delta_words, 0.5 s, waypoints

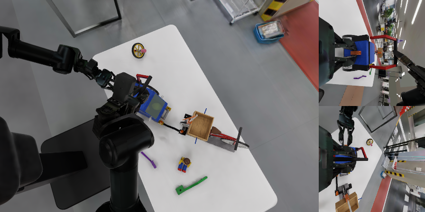R -69 609 219, 33 71 62, 88 1 -47, 15. L -158 769 262, 85 26 -46, -47 -1 -88, 16. Camera 899, 0 97 24, 100 0 0

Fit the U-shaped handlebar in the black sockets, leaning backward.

R left 3 up 11 away 2 tipaway 0 close 15 L right 0 tipaway 0 close 16
